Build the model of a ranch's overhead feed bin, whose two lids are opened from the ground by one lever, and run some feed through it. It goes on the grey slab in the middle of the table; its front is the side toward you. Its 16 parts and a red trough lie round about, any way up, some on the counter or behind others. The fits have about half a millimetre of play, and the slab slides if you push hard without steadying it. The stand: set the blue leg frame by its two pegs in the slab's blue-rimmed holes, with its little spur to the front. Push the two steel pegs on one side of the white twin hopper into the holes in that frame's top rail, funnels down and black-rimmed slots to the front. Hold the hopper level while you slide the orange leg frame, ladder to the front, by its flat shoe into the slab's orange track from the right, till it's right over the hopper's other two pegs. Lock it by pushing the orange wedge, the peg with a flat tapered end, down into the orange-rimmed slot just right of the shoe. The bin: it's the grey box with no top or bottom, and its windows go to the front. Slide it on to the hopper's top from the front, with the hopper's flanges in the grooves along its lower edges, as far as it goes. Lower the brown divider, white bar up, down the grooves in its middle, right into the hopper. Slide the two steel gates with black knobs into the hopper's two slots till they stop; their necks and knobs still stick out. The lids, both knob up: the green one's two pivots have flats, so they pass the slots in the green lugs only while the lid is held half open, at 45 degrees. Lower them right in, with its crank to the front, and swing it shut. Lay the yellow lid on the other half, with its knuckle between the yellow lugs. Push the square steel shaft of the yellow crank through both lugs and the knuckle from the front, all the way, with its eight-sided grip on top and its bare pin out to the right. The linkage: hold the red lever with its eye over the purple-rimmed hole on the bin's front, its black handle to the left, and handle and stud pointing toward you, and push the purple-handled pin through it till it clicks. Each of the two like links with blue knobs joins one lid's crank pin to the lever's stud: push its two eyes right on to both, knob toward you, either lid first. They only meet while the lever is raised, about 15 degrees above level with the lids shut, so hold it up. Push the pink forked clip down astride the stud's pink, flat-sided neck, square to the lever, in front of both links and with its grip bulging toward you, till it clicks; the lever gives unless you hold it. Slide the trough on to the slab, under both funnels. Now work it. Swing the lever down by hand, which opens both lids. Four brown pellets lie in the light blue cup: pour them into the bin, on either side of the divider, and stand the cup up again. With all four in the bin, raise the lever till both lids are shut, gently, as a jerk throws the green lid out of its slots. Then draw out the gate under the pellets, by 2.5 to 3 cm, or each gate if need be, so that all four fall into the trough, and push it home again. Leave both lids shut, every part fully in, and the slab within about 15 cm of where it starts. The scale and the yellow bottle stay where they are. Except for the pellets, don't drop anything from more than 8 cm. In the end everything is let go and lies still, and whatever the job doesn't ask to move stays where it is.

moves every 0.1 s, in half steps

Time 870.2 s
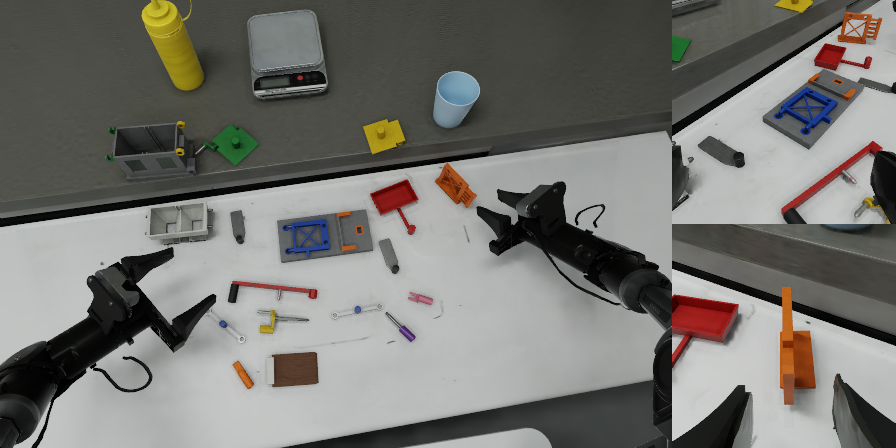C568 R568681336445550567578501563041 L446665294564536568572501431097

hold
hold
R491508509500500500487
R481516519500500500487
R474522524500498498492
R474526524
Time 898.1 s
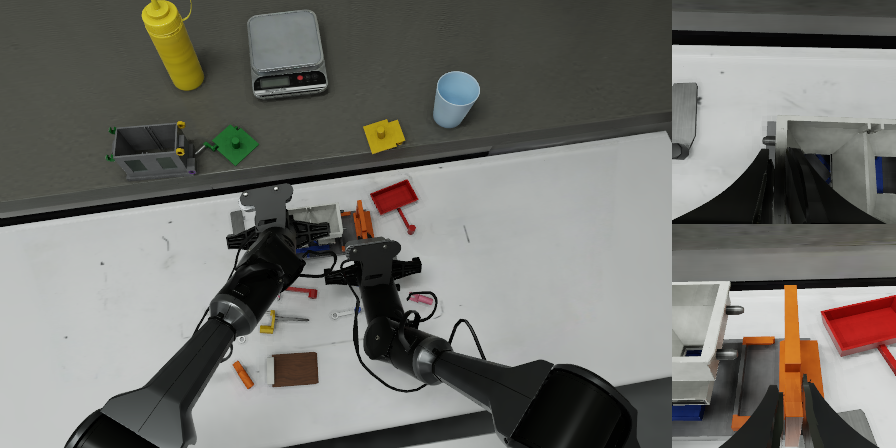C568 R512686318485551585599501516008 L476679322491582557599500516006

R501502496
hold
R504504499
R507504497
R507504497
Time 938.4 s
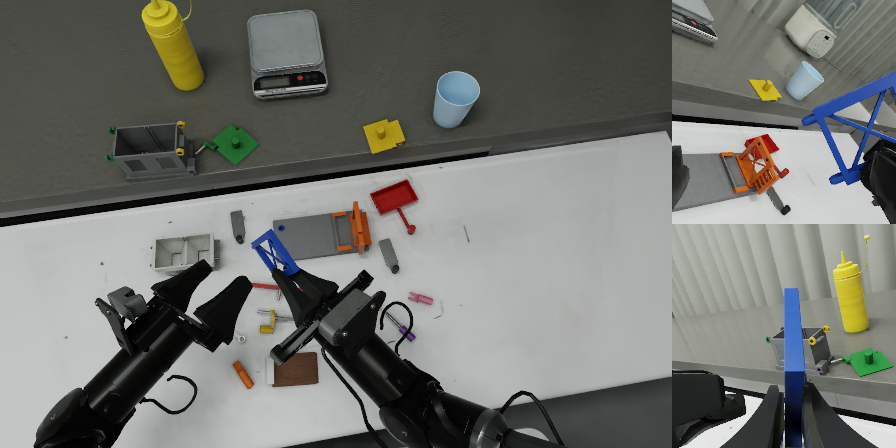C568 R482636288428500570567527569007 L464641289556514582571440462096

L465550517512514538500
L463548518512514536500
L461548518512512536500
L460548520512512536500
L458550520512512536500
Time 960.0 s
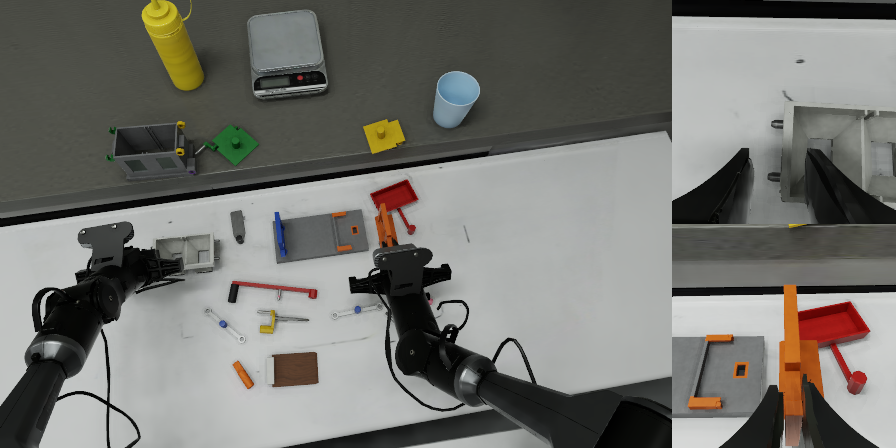C568 R522679313485550585599500517008 L418685307491583555599500515026

L503512517
L504504513
L504502513
L504504515
L504504515
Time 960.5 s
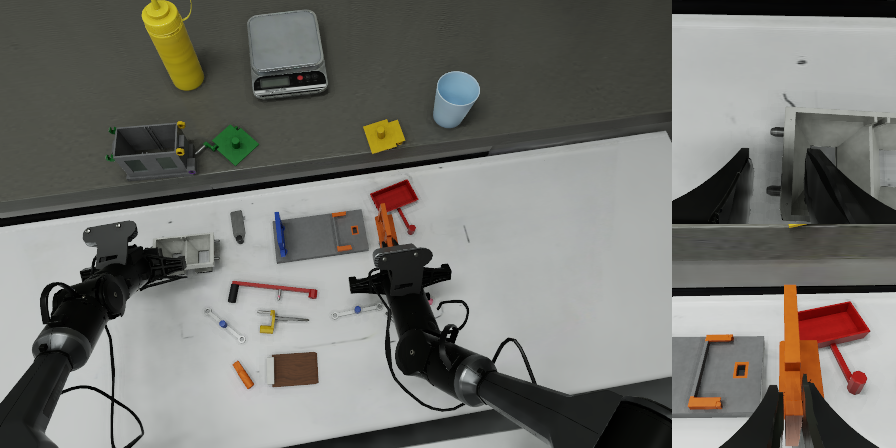C568 R522679313485550585599500517008 L417688309491583555599500516026

L504504513
L504502513
L504498511
L505494509
L505490507
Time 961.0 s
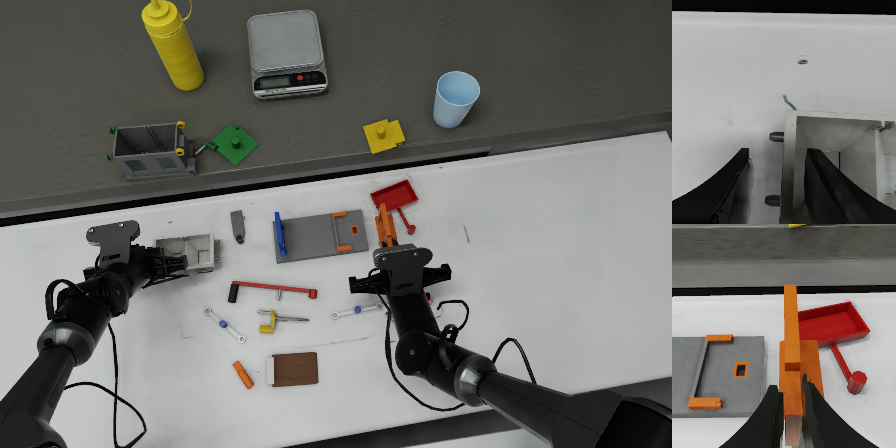C568 R522679313485550585599500517008 L417690310491583555599500515026

L505490507
L505490505
L504492503
L502494502
L500494502
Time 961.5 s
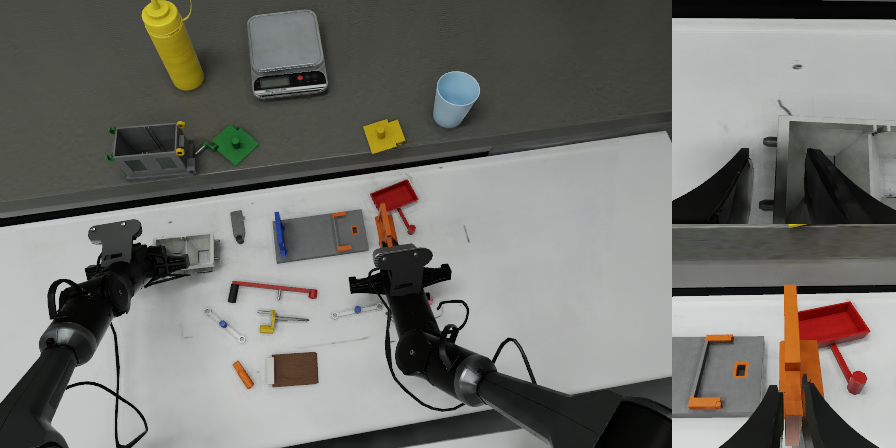C568 R522679313485550585599500517008 L418690311492582557599500515026

L500494500
L500496500
hold
hold
hold
L500500500500502500474
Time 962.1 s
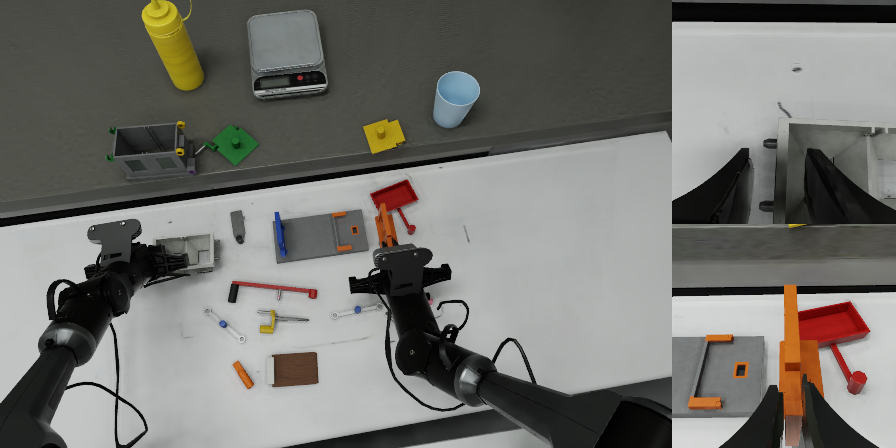C568 R522679313485550585599500517008 L418689311492582557599500514019

L500500500500502500474
L500500498500500500489
L498500498500500498495
L498500498500498498495
L498500498500500500495
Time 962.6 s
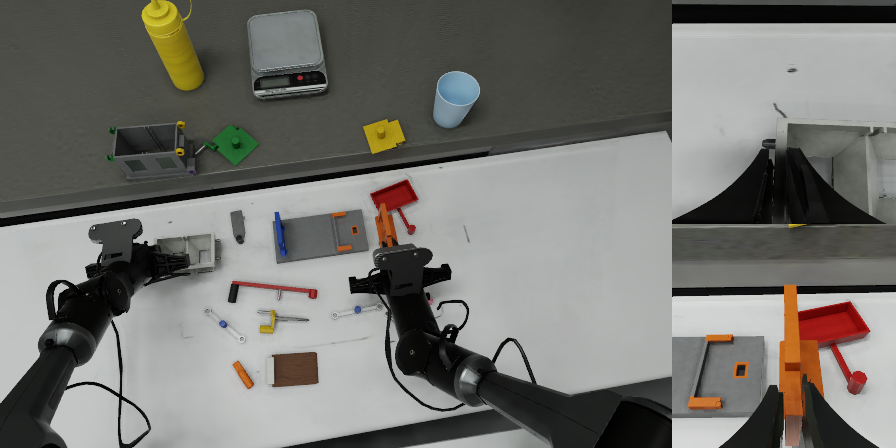C568 R522679313485550585599500517008 L419689311493582557599500513006

hold
hold
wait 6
L500490500
L500480500
L502466498
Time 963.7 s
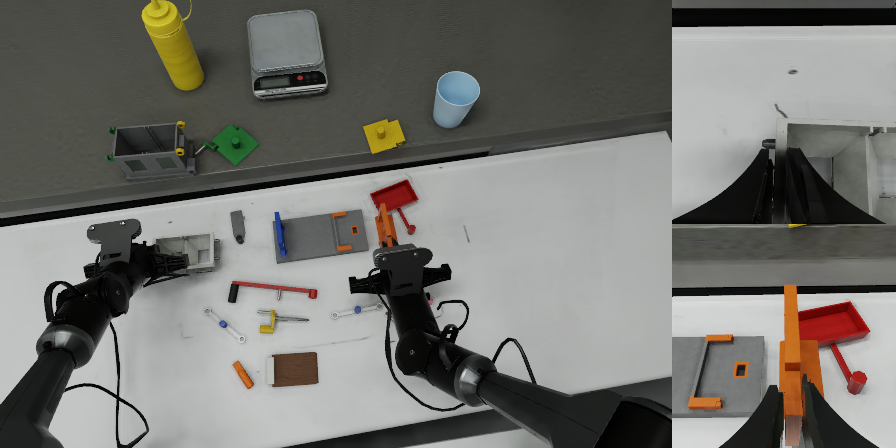C568 R522679313485550585599500517008 L419687311492581558599500513006

L508458499
L534448501
L559442501498500498495
L587434502
L599428502
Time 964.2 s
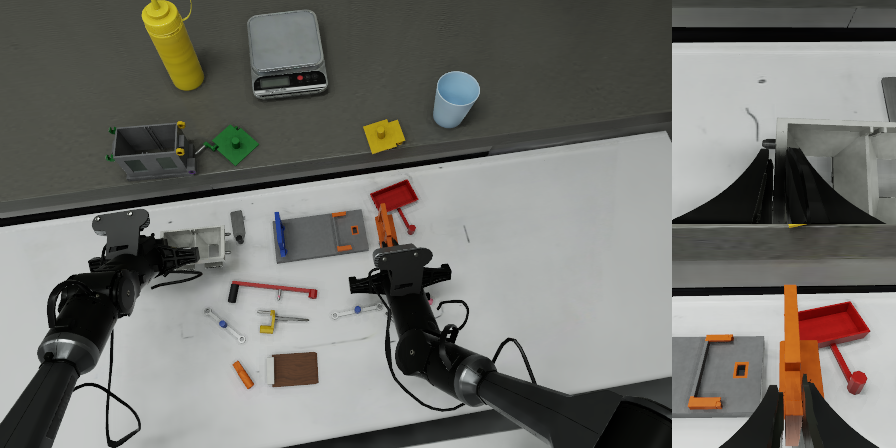C568 R522679313485550585599500517008 L428676310493582557599500513006

L607422503500498498494
L609420505
L600436508502496498494
L590452510
L581464513
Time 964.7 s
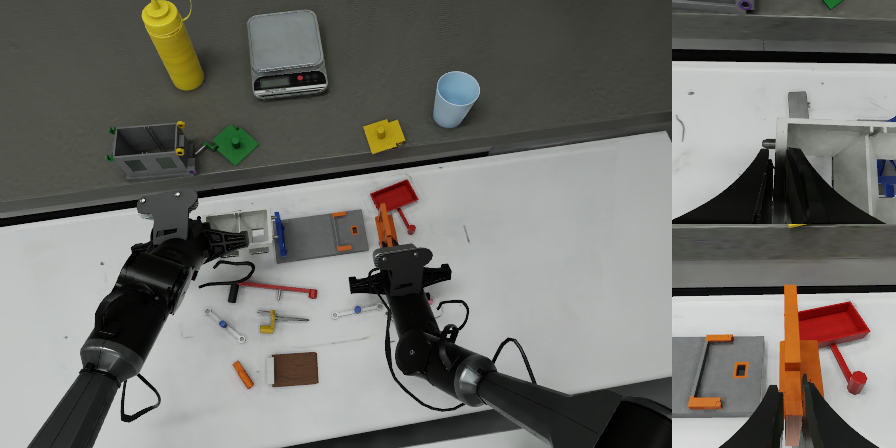C568 R522679313485550585599500517008 L450662312494580559599497514006

L551480510
L551490510497498504494
L561494514
L576492518497496504494
L557494513
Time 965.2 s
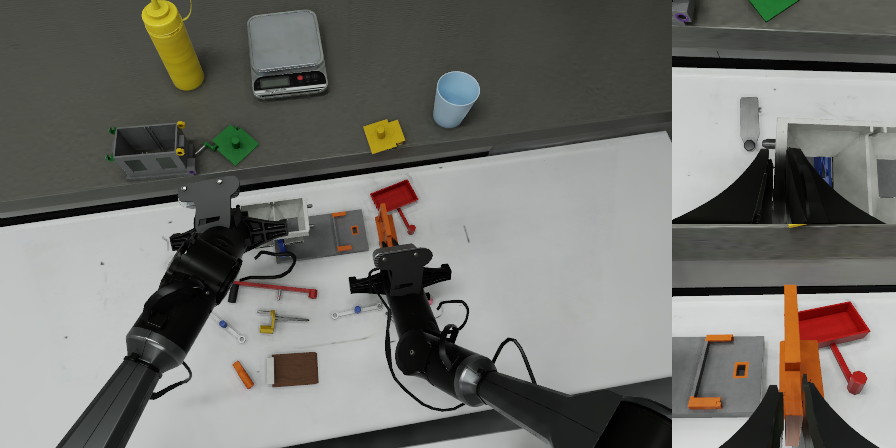C568 R522679313485550585599500517008 L464659315494580560599496515006

L555504511
L559510511497498506494
L563512514497498506495
L556532515495498507495
L546550517494496509494
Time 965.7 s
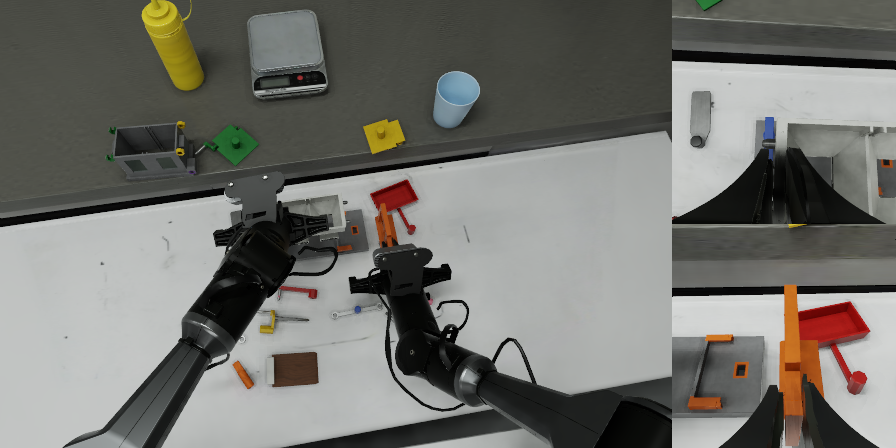C568 R522679313485550585599500517008 L478662318495581559599495516006

L532550517494496509495
L515550519496498510494
L503542519499498508494
L499534520501498508494
L497522518503500507495
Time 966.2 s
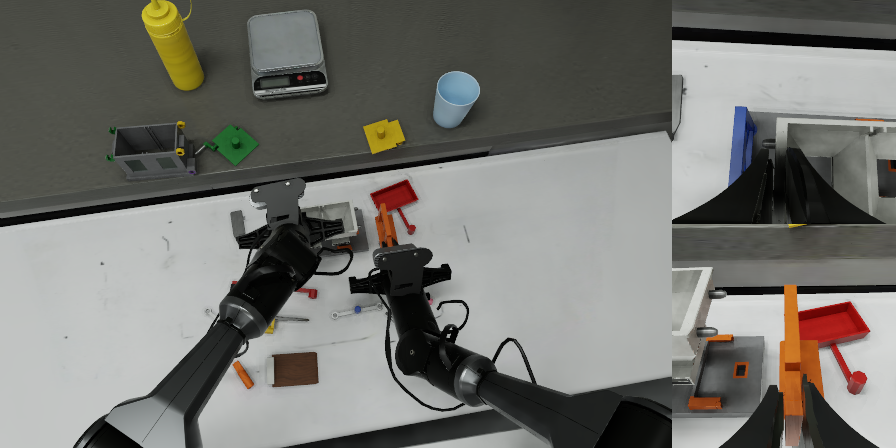C568 R522679313485550585599500517008 L482674320492583555598497518006

L495516515503500507494
L494510515505500507495
L490510513503500507495
L488510510503500507495
L485510508501500506495
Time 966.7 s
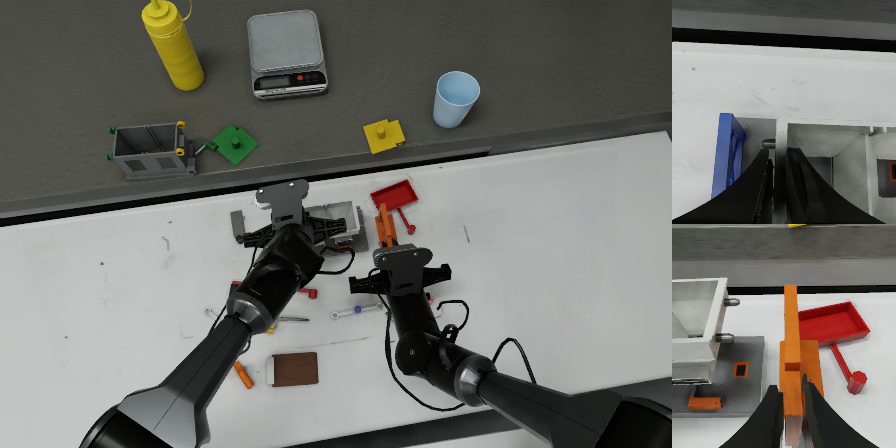C568 R522679313485550585599500517008 L483677323493582557598496517006

L481512507501500508495
L479514505501500508494
L477510504501498508495
L479504505499498508494
L481500503499498508494
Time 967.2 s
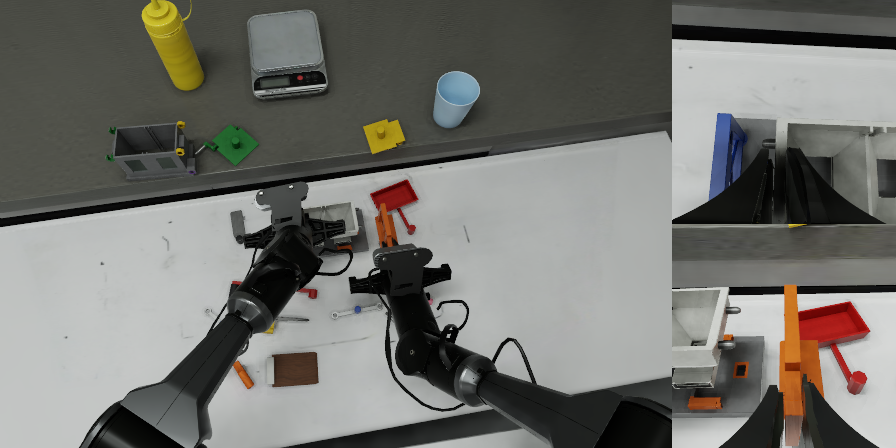C568 R522679313485550585599500517008 L482680323493582557598496517006

L483498503501498508494
L484494501501498508495
L484494501501500508495
L486496502499500506495
L488496500
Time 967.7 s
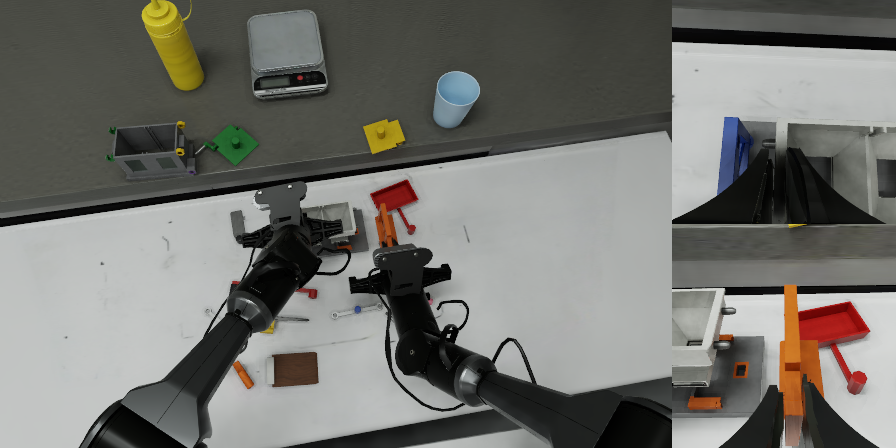C568 R522679313485550585599500517008 L481680323491582557598498517006

L492496499
L498496500
L500496502
L502496502
L502496500
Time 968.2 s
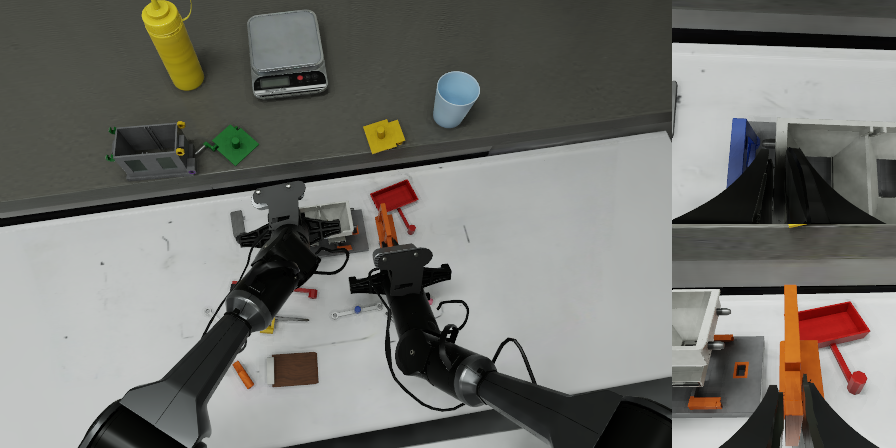C568 R522679313485550585599500517008 L480680323491582557598499517006

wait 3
L498498500
L496498499
L494500499
L492500501
L492500499
L494500499
hold
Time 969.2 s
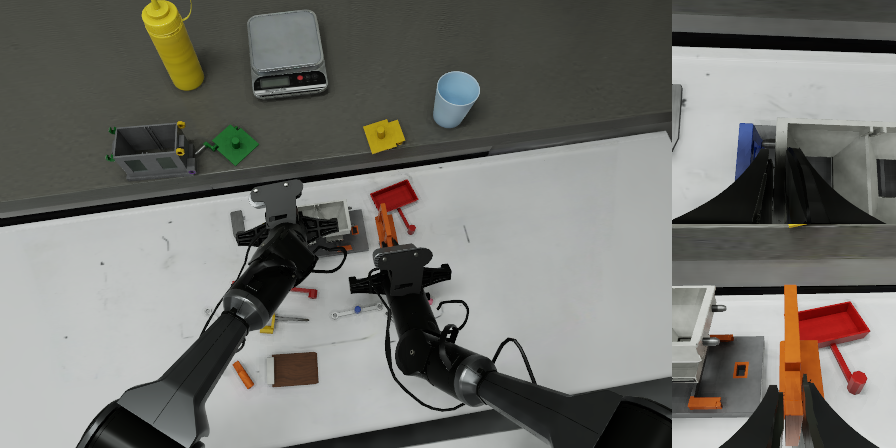C568 R522679313485550585599500517008 L479679324490582557598500517006

hold
hold
hold
hold
hold
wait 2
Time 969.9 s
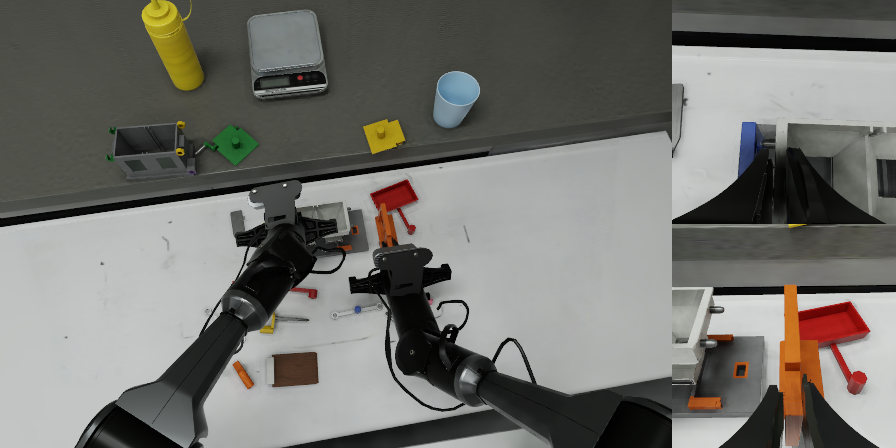C568 R522679313485550585599500517008 L479680324490582557599500517006

L502502498
hold
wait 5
L498500498
L496500497
L496500497
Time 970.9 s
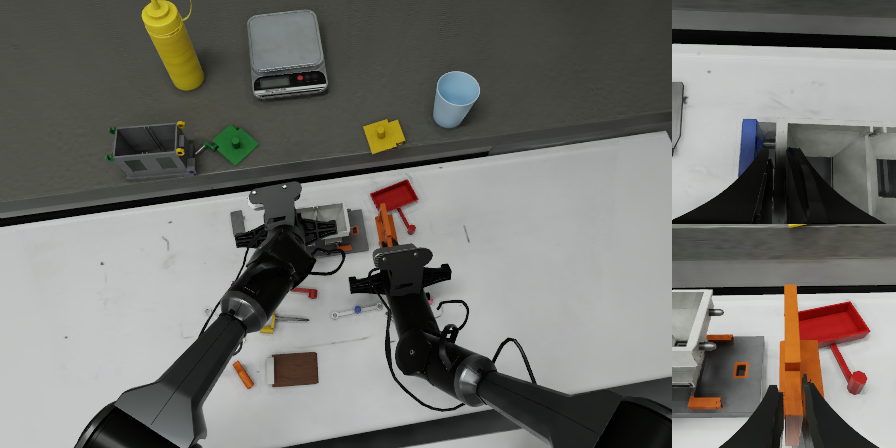C568 R522679313485550585599500517008 L479680323491582557599500517006

L494500499
L492500501
L492500501
L492502501
L490502500
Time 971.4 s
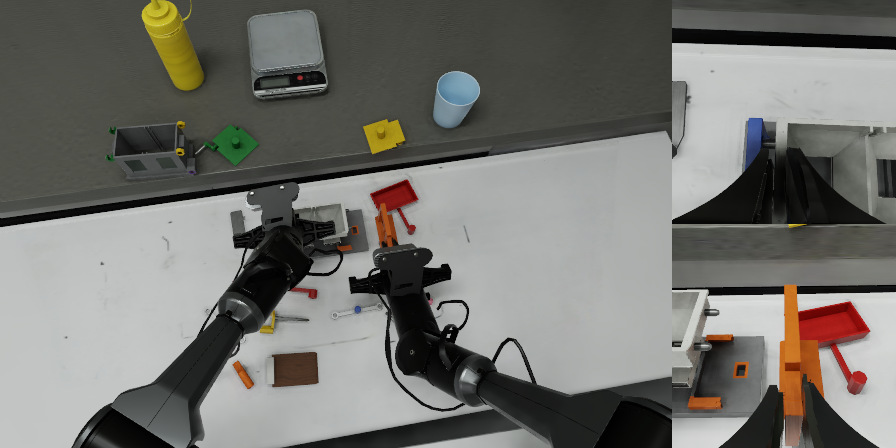C568 R522679313485550585599500517008 L478680323491582557599499517006

L490500500
L488500500
L488500500
L488502500
L488502498
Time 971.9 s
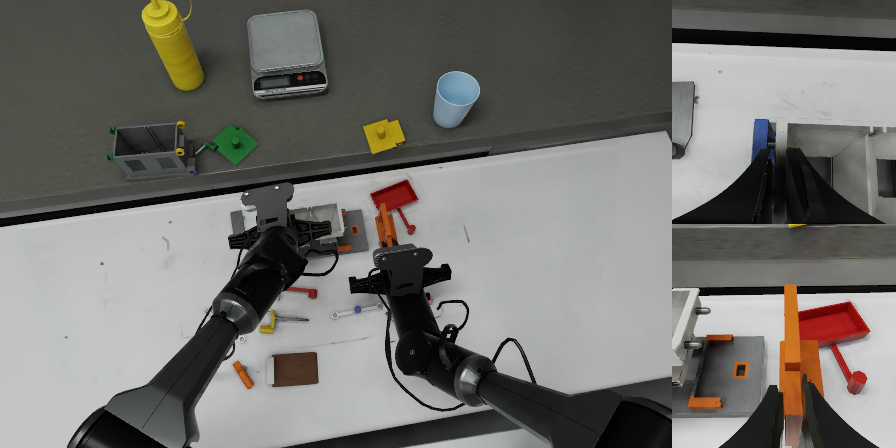C568 R522679313485550585599500517008 L476680323491582557598499518006

L488502498
L490502500
L488502500
L488502500
L492502499
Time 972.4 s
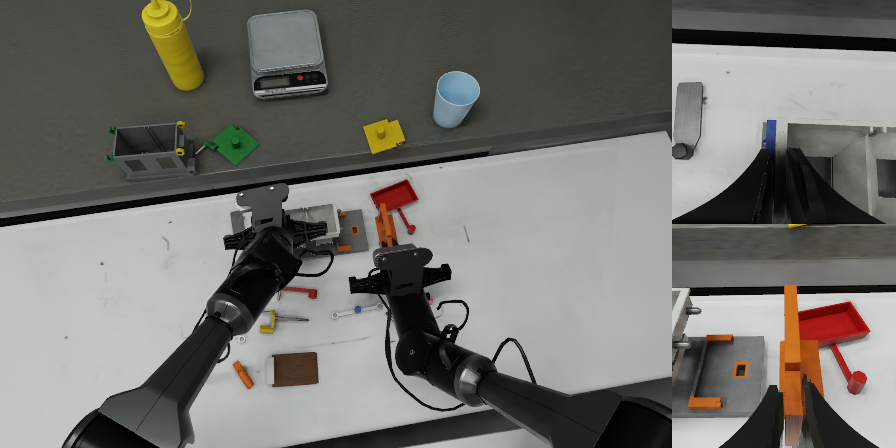C568 R522679313485550585599500517008 L474680322491582557598499518006

L496502499
hold
hold
hold
hold
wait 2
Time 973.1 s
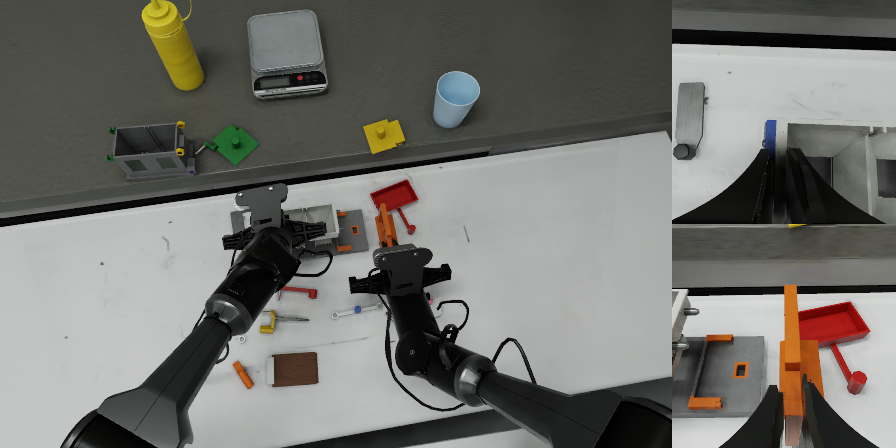C568 R522679313485550585599500517008 L474680322491582557599499517006

R480498511502498502493
R464498521
R455496525503498505493
R458504520502498502493
R468512513
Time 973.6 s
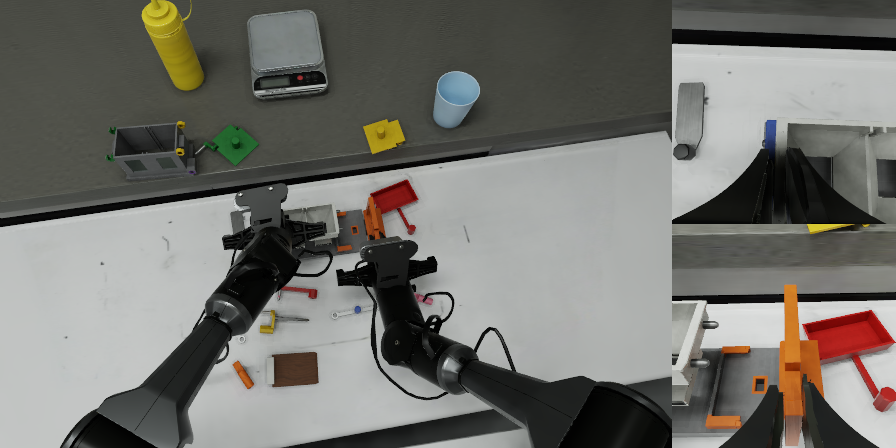C568 R516681317484549586598501518008 L474680322491582557599499517006

R476514508498500498493
R481510507
R483504505
R485500506
R487500504
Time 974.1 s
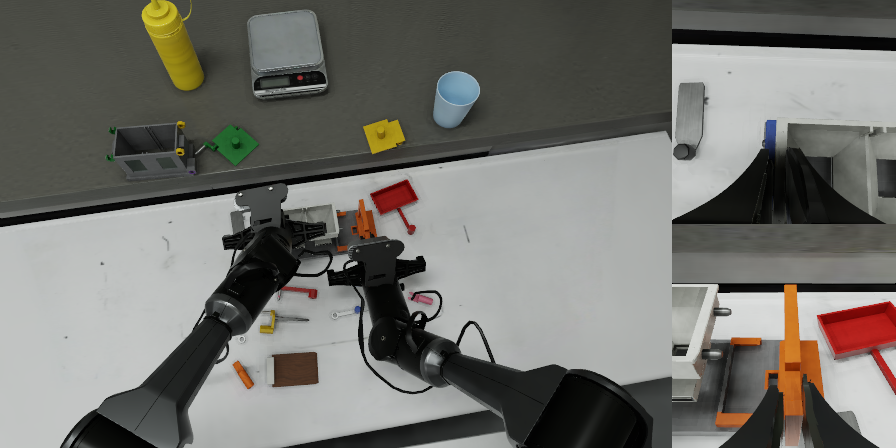C568 R513684317485551585598499518008 L474680322491582557599499517006

R488502502
R489502502
R491496503
R493490503
R493488503
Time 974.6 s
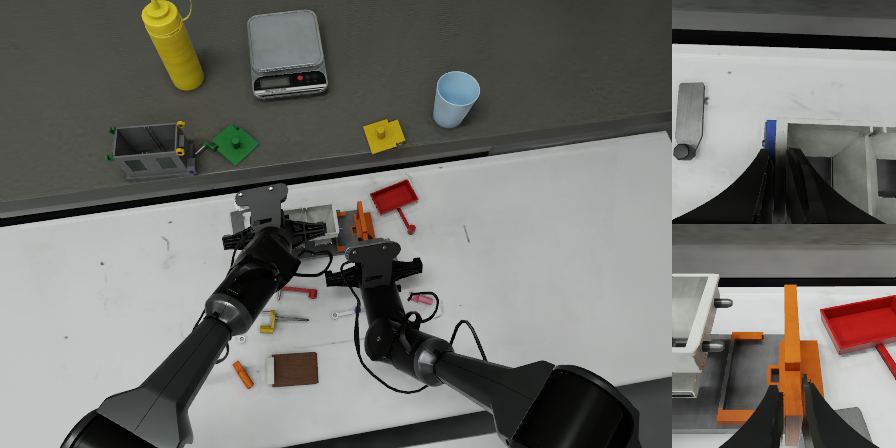C568 R512687317485551585598499518008 L474680322491582557599499517006

R493488503
R496488501
R498492502
R498494500
R498494500
R500494500
R500496502
R500496502
R500496502
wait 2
R500500500
R496502499
R494504499
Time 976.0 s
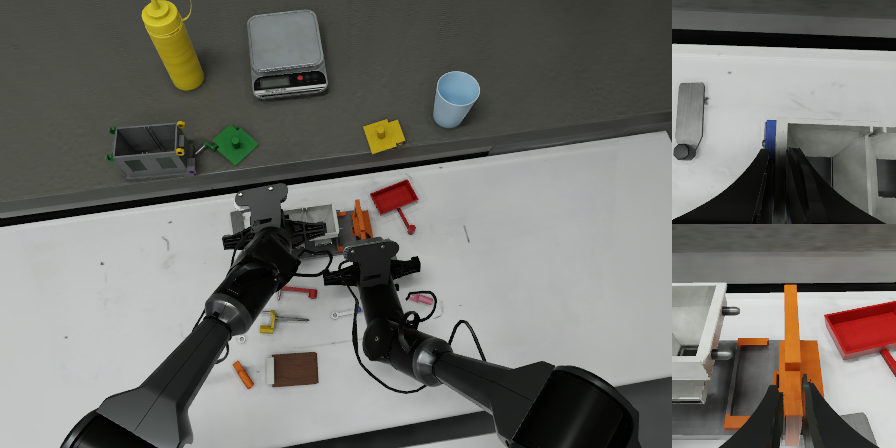C568 R511685318485550585598500518008 L474680322491582557599499517006

R494506499
R494508497
R492512497
R494514497
R498514498
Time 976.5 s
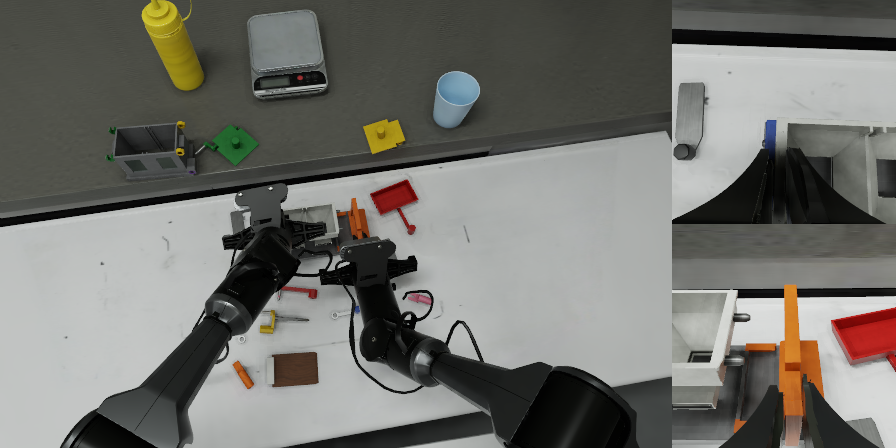C568 R510685318484549586598500518008 L474680322491582557599499517006

R500514498
R502514498
R502514498
R502514498
R502512498
R500508498
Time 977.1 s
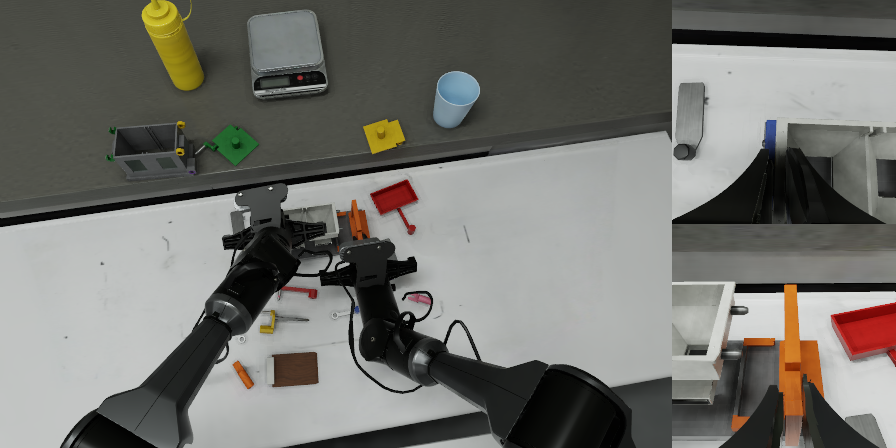C568 R510686318485550585598500518008 L474680322491582557599499517006

R500504498
hold
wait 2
R500502500500500502493 L502500500
R498502500 L504500501
R498502498 L506500501
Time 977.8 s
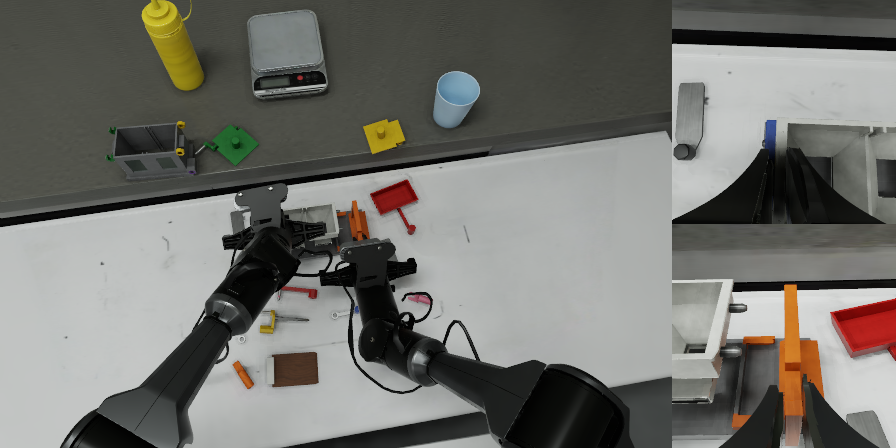C568 R510687318485550585599501517008 L474680322491582557599499517006

R496502497 L506500501500502498495
R496502497 L508500501
R496504497 L510500502
R496502499 L510500502
R494502499 L510500502
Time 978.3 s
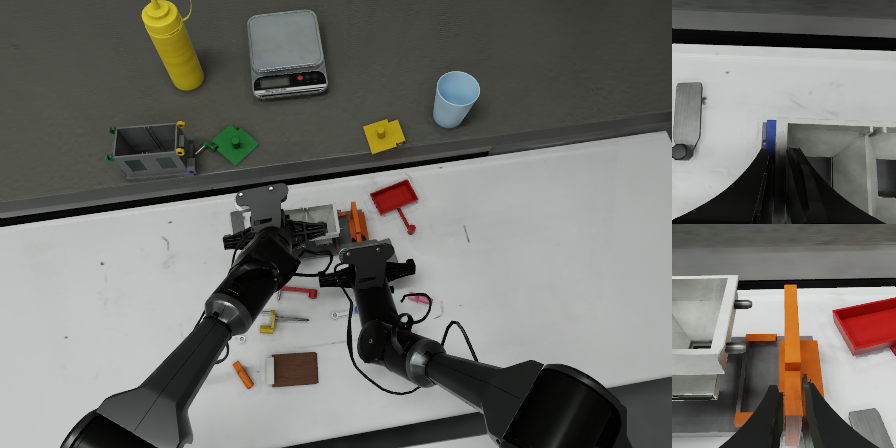C568 R510687317485550585598501517008 L474680322491582557599499517006

R494502499 L510500502
R492500499 L512500502
R492500499 L512500502
R492500499 L510500502
R492500499 L508500501
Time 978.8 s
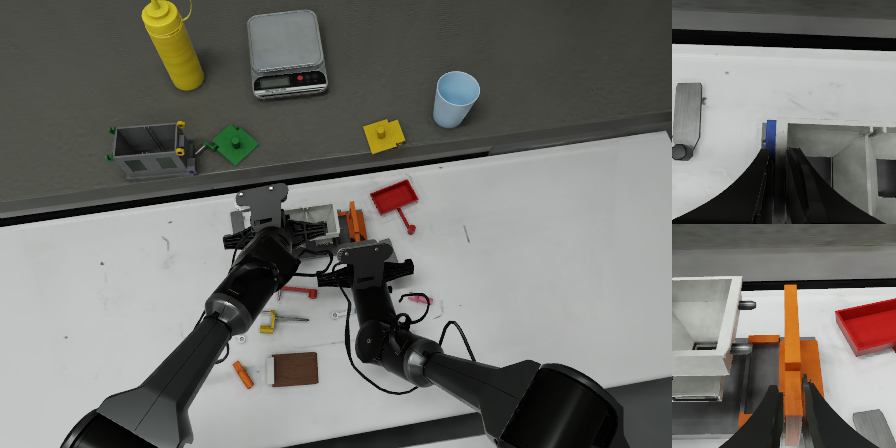C568 R509687317485550585599501517008 L474680322491582557599499517006

R492500499 L508500501
R492500499 L506500501
R494500499 L506500501
R494500499
R492500499
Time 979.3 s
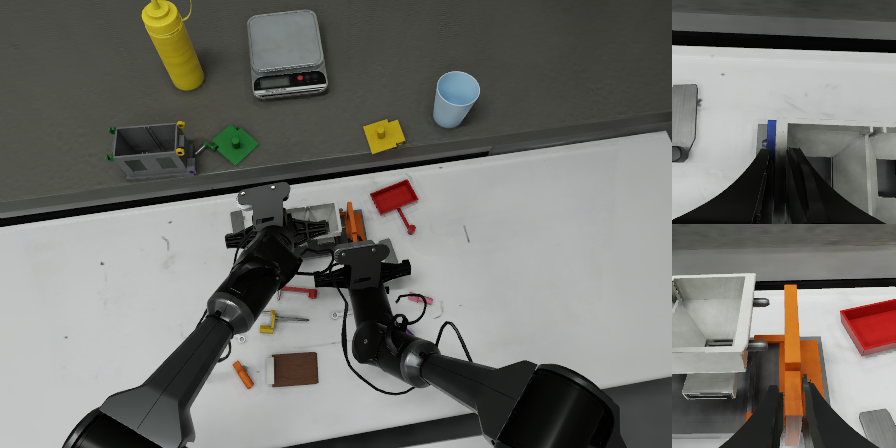C568 R508687317485550585599501517008 L475680323492582557599498517006

R494500499
hold
hold
hold
R496500499
R494500499 L502500500500500502494
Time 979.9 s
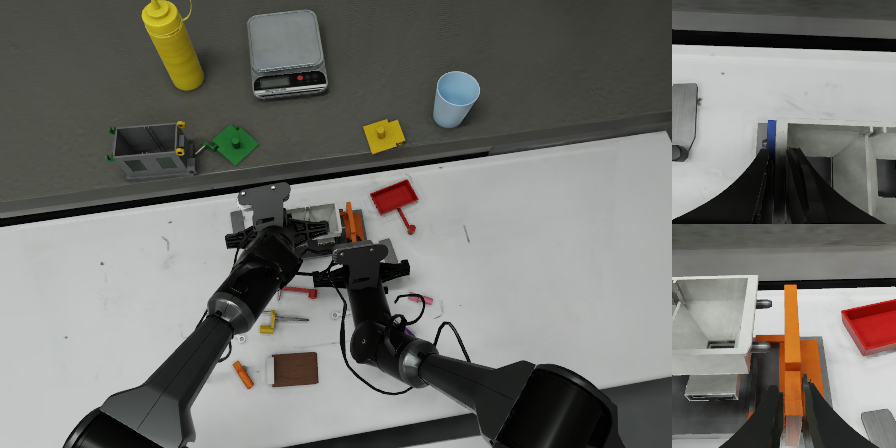C568 R507687317485550585599501517008 L475680323492582557599498517006

R492500499
R492500499
R492500499
R494500499
R494500499
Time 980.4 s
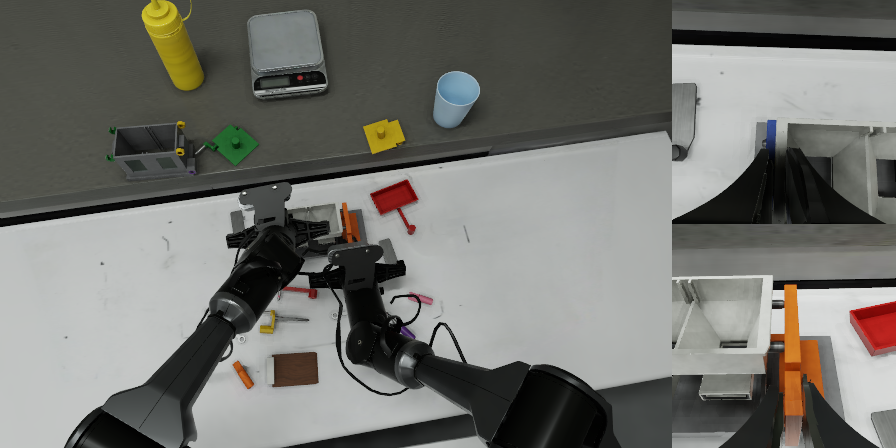C568 R505687317485550585598501517008 L475680323491582557599499517006

R496500499
R496500499
R496500499
R494500499
R494500499
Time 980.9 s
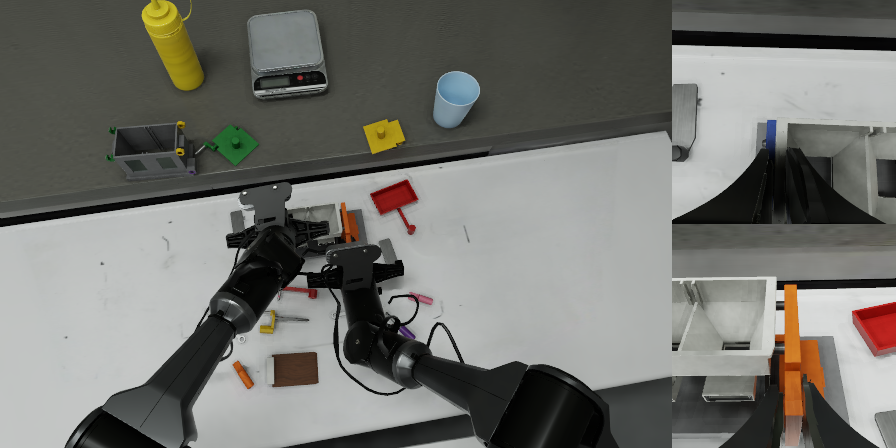C568 R505687317485550585599501517008 L475680323491582557599499517006

R494500499
R492500499
R492500499
R490500498
R490500498
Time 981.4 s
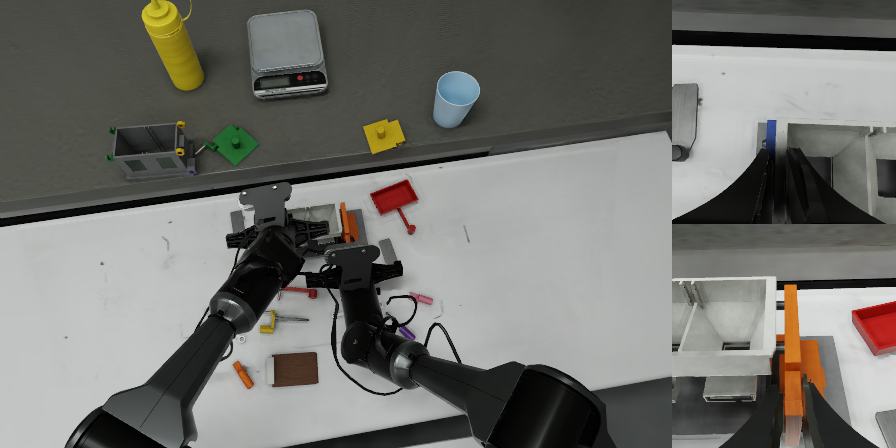C568 R504687317486550586599500516008 L475680323491582557599499517006

R488498498
R490498498
R494500499
R496500499
R496500497
R496500497
R496500497
R500500500
R504500501500500500493
R502500500500500500514
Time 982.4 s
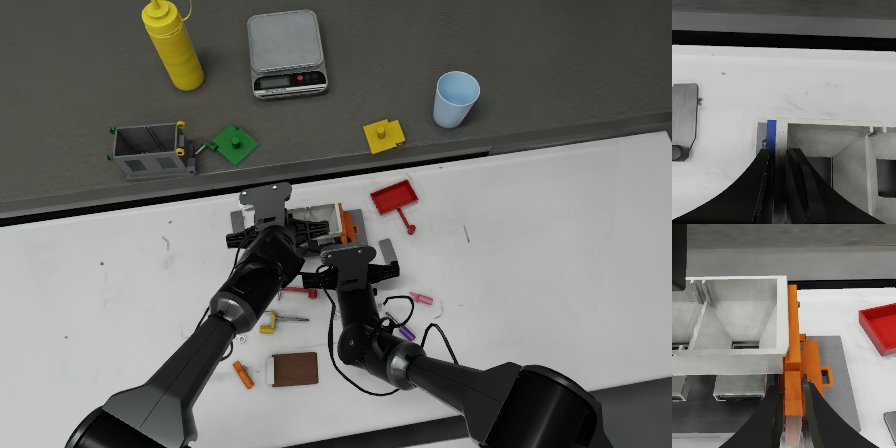C568 R503687316485550586599500517009 L475680323491582557599499517006

R502500500500500500510
R502500500500500500507
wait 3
R504494490
R505490481
R508482465
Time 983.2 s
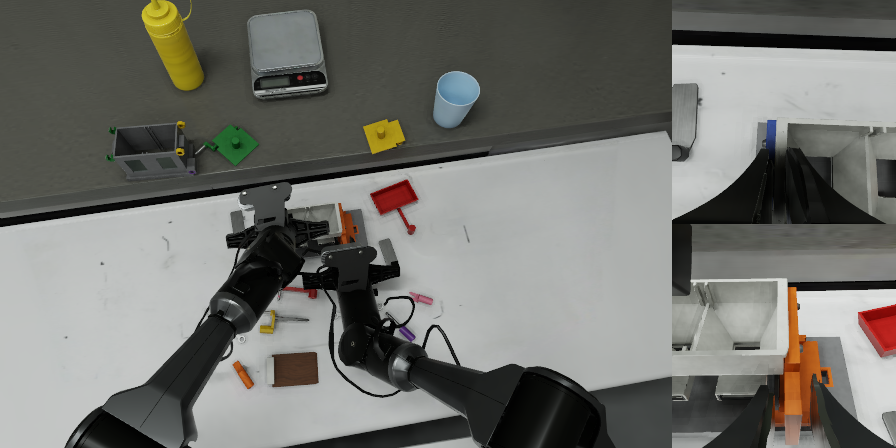C568 R503686315485549586598501517017 L475680323491582557599499517006

R511478455
R527462456494494499511 L500500500500500500514
R543446460488486498511 L500500500500500500510
R539458474488488498506 L500500500500500500506
R538462476484478499514 L500490500
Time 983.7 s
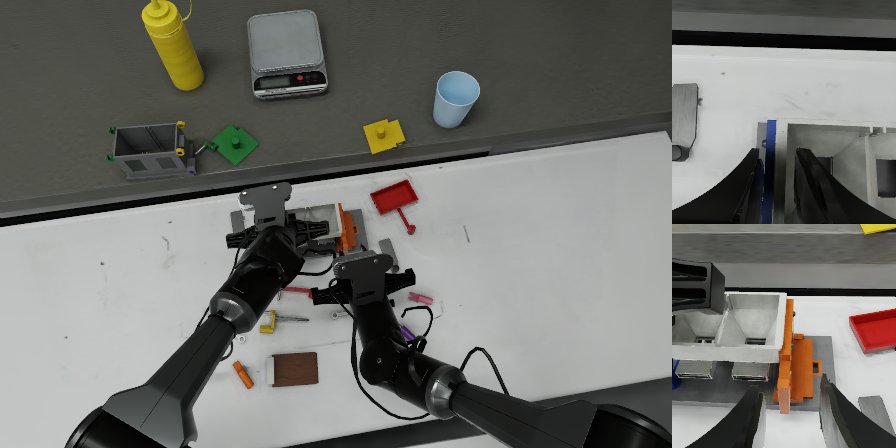C568 R506676308479551583597502524027 L475680323491582557599499517015

R541462472480470501513 L500480500
R542456468480460501519 L498466498
R536454465486454502514 L495456495
R528458462491450505520 L489462466492494497500
R523460459495448507514 L483474439485490494500
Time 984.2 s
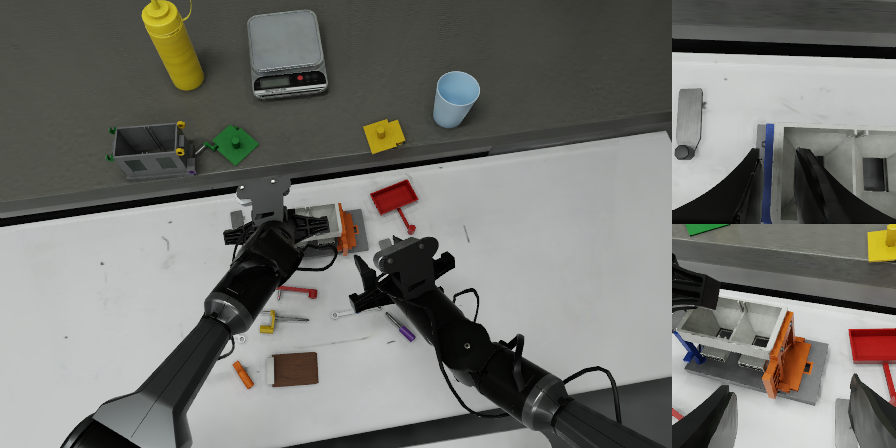C568 R516661304457555571587507548062 L475674321492582556598498518015

R519462458499452508519 L475492415477484490508
R515464458505454509514 L471508404471480491508
R506478464503464507507 L474514421475482492500
R504470464508466513514 L476516421471480491500
R504458462509464518513 L473520415467478489500
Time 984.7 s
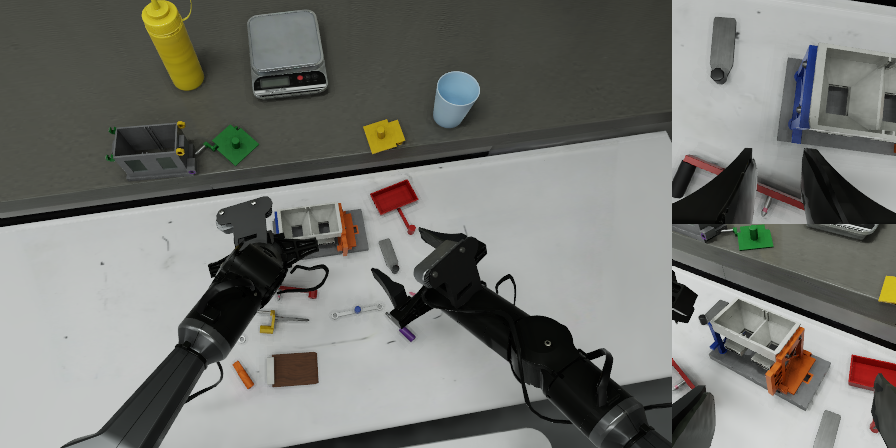C568 R523652300442549565575501566084 L473672308493589545596495526023

R497468465507470517507 L477520429473480492500
R494464465507474519510 L473524427469478491508
R497462465509476522509 L470528422465476488508
R491470470503480521505 L464538409459472487508
R481484477495484519500 L463544405458472487505
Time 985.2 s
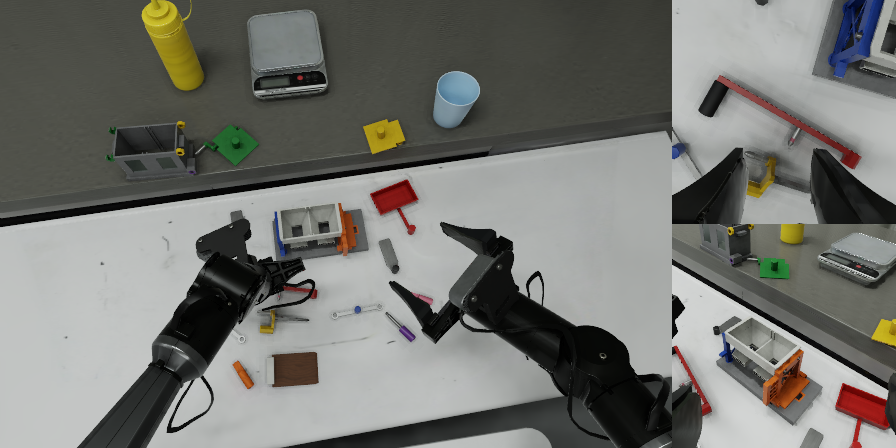C568 R528643296433539563565491575098 L469674292497597526591492541033

R474496484489488520500 L461550403456472487507
R474502486487490518500 L461552401456472487505
R474502486485490518500 L472544423465478490500
R474502486485492520500 L476542423467482491500
R476502488485492518500 L477542426467484491500
